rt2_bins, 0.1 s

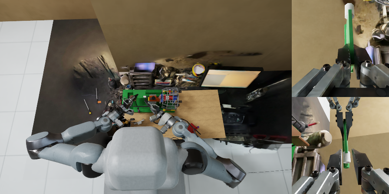R 347 -22 424, 70 71 -12, 17 0 99, 17. L 394 36 416, 69 -71 -12, -18 -1 -98, 6. Camera 60 -28 1460, 29 0 -96, -3 -100 -1

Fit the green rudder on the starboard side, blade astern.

0 128 128 128 128 128 128 215 128 128 128 128 128 128 255
